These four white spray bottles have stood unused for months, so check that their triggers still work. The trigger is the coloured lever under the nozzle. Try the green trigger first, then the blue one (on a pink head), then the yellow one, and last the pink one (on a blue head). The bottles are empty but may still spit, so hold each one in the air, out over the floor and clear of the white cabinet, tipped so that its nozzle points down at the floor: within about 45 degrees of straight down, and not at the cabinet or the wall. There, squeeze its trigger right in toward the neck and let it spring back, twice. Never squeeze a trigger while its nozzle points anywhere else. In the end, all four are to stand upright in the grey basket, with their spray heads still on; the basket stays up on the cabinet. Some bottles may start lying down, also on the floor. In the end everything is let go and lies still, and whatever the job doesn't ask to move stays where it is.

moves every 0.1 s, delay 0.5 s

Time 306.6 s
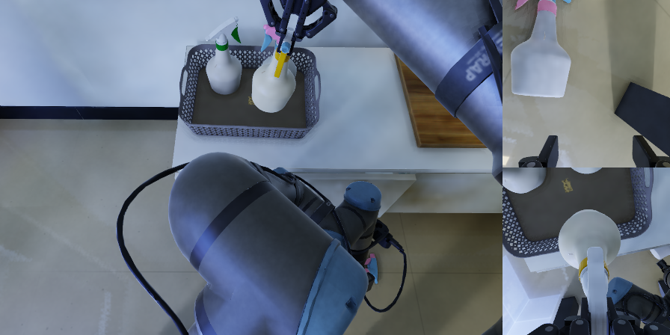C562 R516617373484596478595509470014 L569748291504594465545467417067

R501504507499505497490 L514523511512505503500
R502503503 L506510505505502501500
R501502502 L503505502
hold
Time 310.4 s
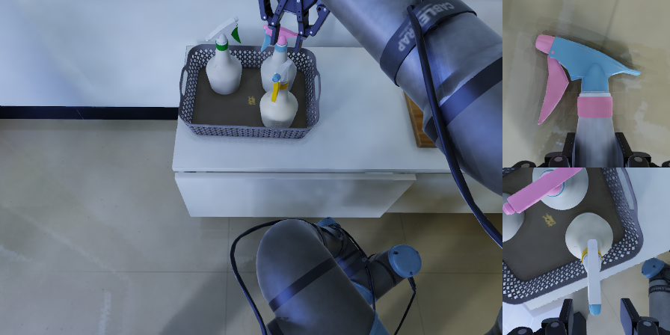C562 R518627384491596475589497455045 L585788303493600506528507404036

L499502498
L499501499
L499501499
L499501499
L499501499
L499501499
R500500499 L499499499
R500500497499499501500 L499496499
R500500491497497503500 L499486499
R500501486496496505500 L500476500
R500503477493495508500 L497456499497500499490
R500504470490494510500 L493443498495500498490
R500504467489495511500 L482435493489500497490
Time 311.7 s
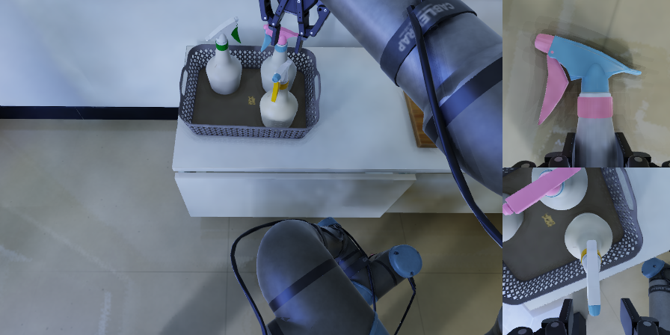C562 R519628384491596475589497455045 L585789303492600506528508404036

R500504469489496511500 L475436490485500496490
R500505473490498509500 L467439487481499495490
R501505475490499509500 L465440486480498494490
R501506476491500507500 L463441487479497492490
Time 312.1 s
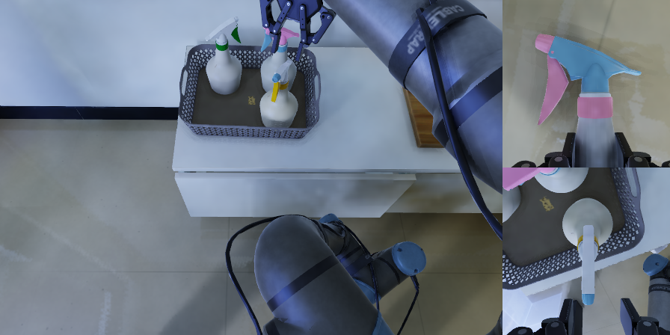C562 R518628378485594468592501460045 L584779302492600504528506404036

R502507476491501507500 L463441489479496491490
R501508477491501506500 L463441492478493490490
R502508477490502507500 L463441493478492490490
R501508478490502507500 L463440494478489489490
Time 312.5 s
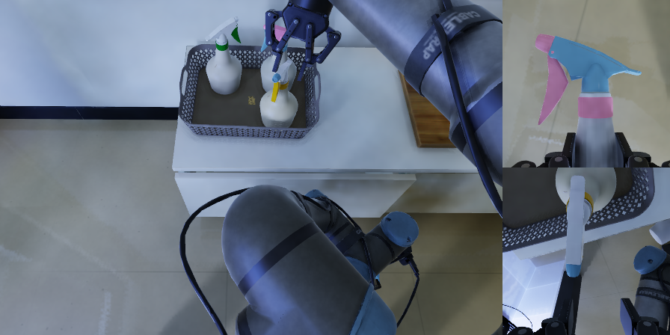C562 R518630366474585454593509464045 L572754297498598481529482406036

R502509478490502506500 L463440494479488488490
R501509478490502505500 L463441495479486488490
R502509477490502505500 L463441496479485489490
R501509478489503505500 L463441498479483490490
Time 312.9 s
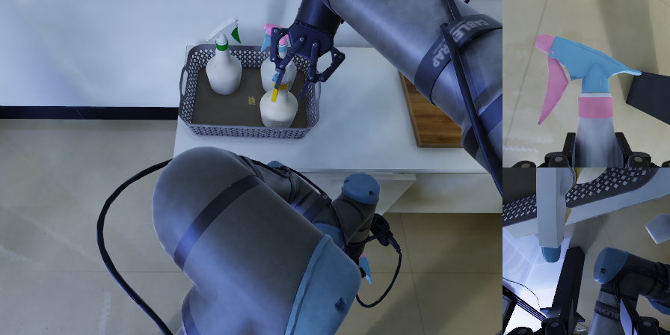C562 R519633358467577445591512461045 L559733293511588454532453417036

R501509478490503505500 L464440499480482490490
R500509479490503504500 L464440501481481490490
R500510479490502504500 L465440503483481491490
R500509479490502503500 L464440505484480492490
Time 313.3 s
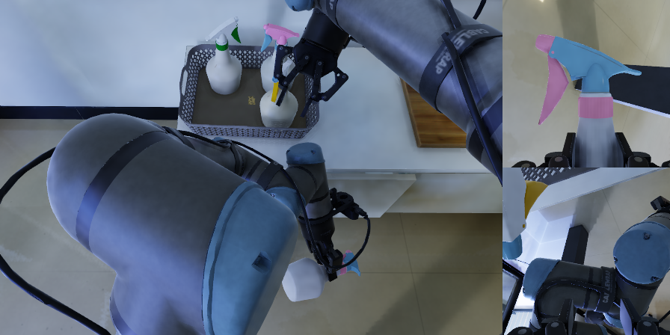C562 R519636351460568438590514458045 L546715291529573438535431436036

R500511479490502503500 L465440506485480492490
R499511479490503503500 L464440507486480492490
R499511479489503504500 L465441507487480493490
R498511478489503504500 L464441507488480493490
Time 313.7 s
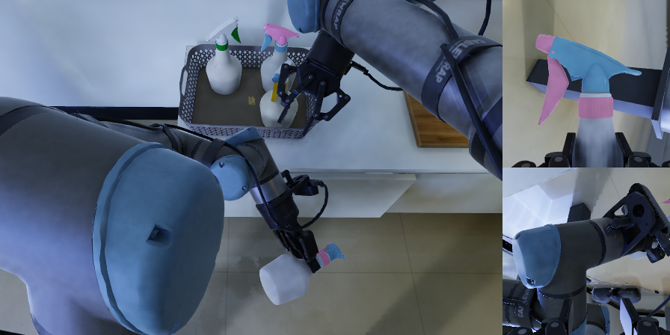C562 R520640343454557432587513453045 L533694291551551431537414465036

R498511478489503504500 L465441507489481493490
R498510480490503503500 L468447508492483492490
R498509481490503503500 L471452507493485493490
R498507486492503502500 L479466505496489494490
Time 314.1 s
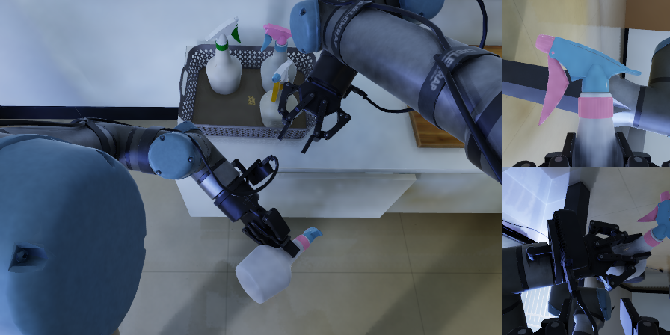C562 R520643335450546427585511449045 L520672293572531438534406492036

R498505490494502502500 L485474503498492496490
R499503496497501501500 L494488502500496498490
R500502498 L497494501
hold
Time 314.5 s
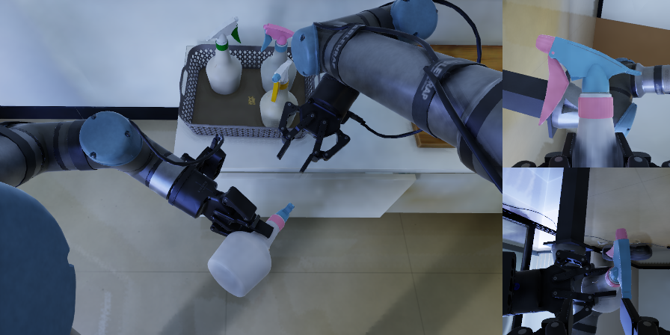C562 R519647327445532423583508444045 L507650296588515455523404513036

hold
hold
hold
R496501495
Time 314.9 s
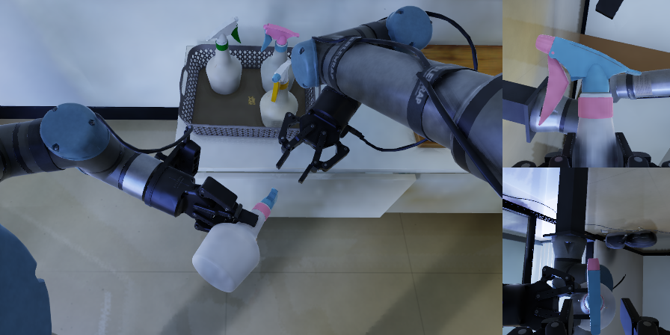C562 R519648324443527422582507442045 L503643297591511461519403516036

R492503489501500501500
R485505479
R481506473502500501500
R479507471
R480508474
R485506481500500500460
R490504487500500500460
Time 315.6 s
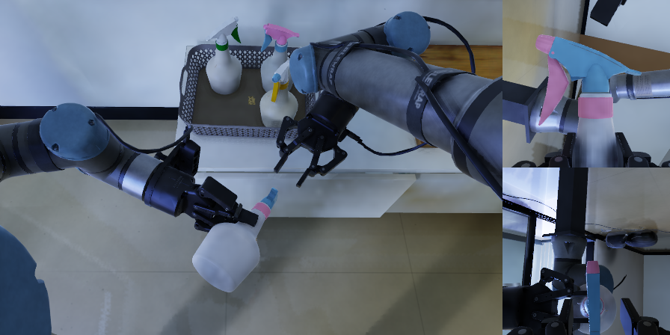C562 R516650321443527423581507442045 L503643297592511461519403516036

R495501494500500500460
R498500497500500500475
R499499499500500500488
R499499499501500500488
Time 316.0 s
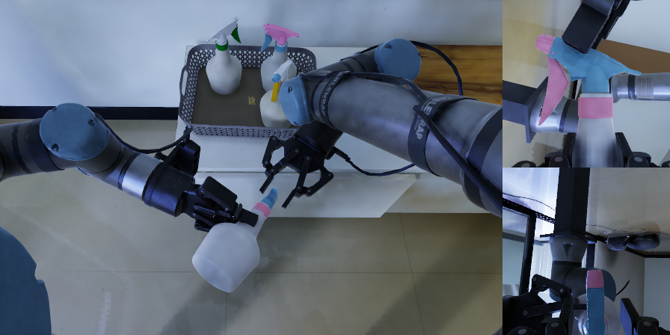C562 R509653311443528423581508442043 L503643297592511461519403516036

R499499500501500500488
hold
hold
hold
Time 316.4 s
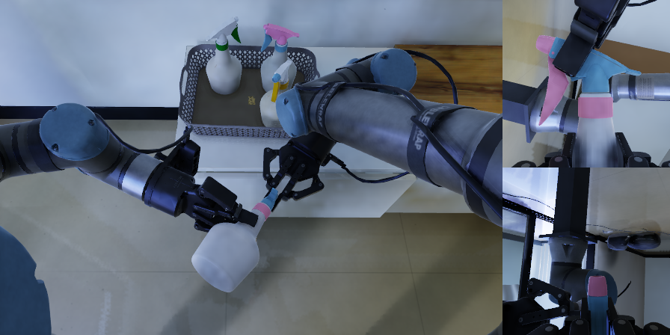C562 R508653310442528423581508442014 L503643297591511461519403516036

L500501500500500500540
L500501500500500500540
L501502500499504499540
L501504498498507499540
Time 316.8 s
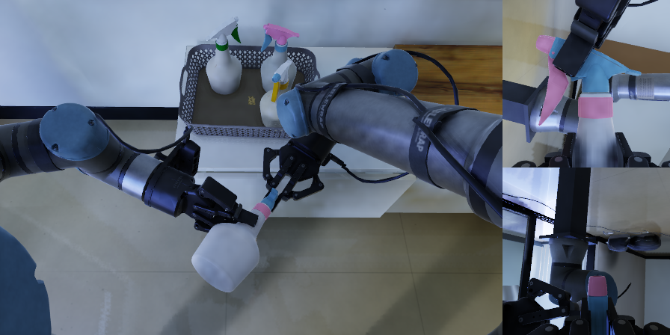C562 R508653310442528423581508442014 L503643297591511461519403516036

L501507497498513498528
L501509495498516498516
L502509497498516498500
L503508498498513499500
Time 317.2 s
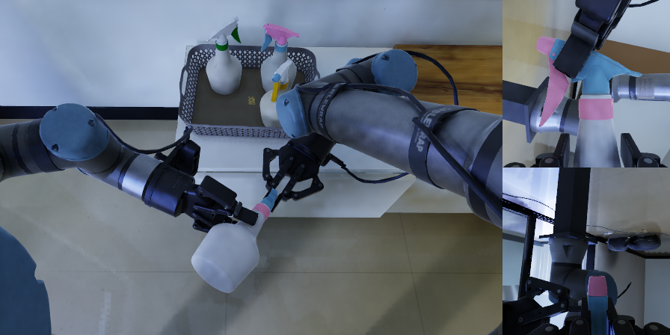C562 R508653310442528423581508442014 L503643297591511461519403516053

L506506506499507499500
L510505511500503499500
L512505515
L512505514
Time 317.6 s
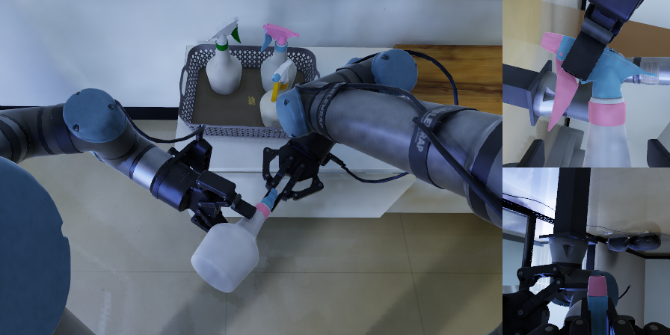C562 R508653310442528423581508442014 L503646295583508445519403516087

L508504510500500500487
L505502506500500500487
L502500503500500500472
L501498503500500500484
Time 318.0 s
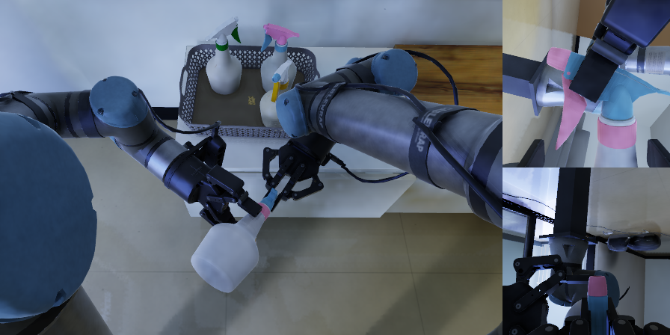C562 R508653310442528423581508442014 L506648298580507440519403515087

L500496502499500500474
L499495503500500500488
L499495503500501500478
L499497503501500501488
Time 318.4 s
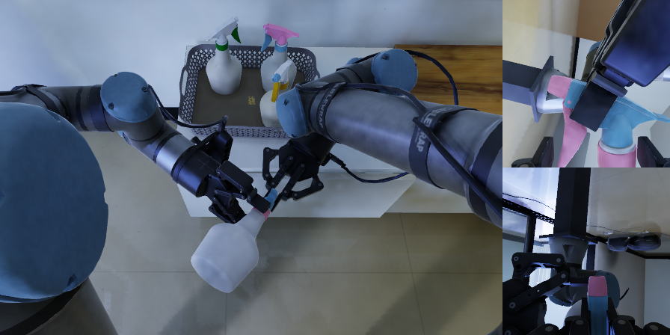C562 R508653310442528423581508442014 L508649301580507440519403515073

L500498502500500500489
L500499501500500500492
L500500501500500500492
L500500501500500500492
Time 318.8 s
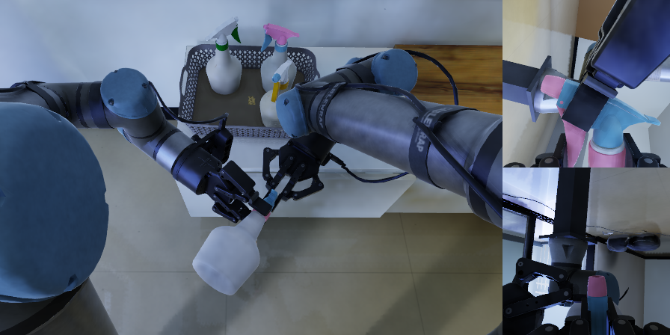C562 R508653310442528423581509442014 L508647302580506440519403516047

hold
hold
hold
hold
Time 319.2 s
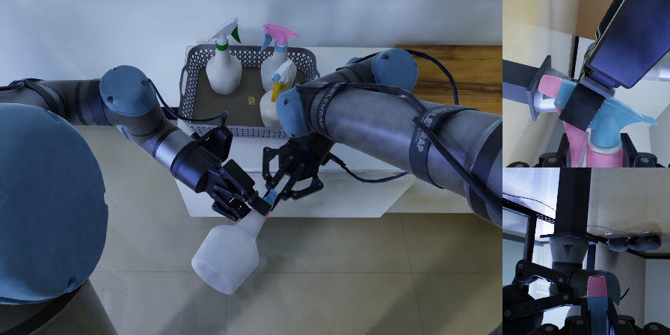C562 R508653310442528424581509442014 L508647302580506440520403516044

L500501501500500500514
L500503500
L500505500501500500508
L501505498
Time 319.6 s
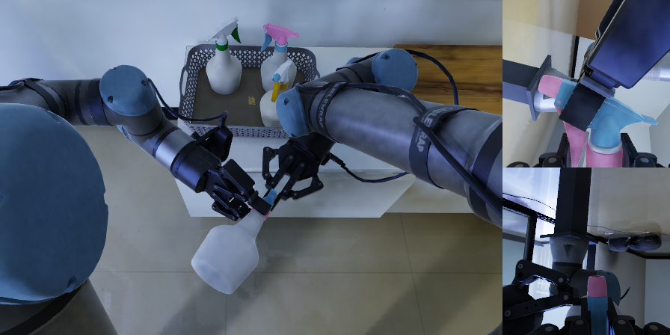C562 R508653310442528424581509442014 L508647302580506440520403516044

L501505497500500500504
L501505497500500500507
L501505498500500500519
L501503498500500500511
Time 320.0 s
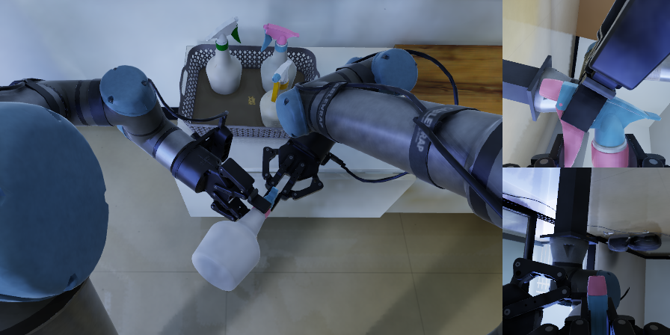C562 R508653310442528423581509442014 L508647302580507440520403515058

L501503498500500500511
L500502498
L500499498499501500486
L500496499499501500486
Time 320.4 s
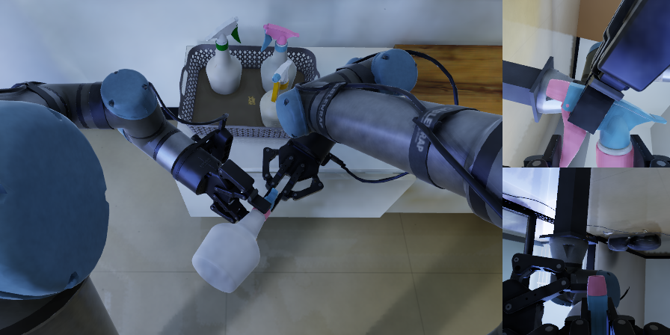C562 R508653310442528423581508442014 L508649302580507440519403515061

L500494501499501500476
L499494502500500500488
L499494502500500500478
L499497501501500500488
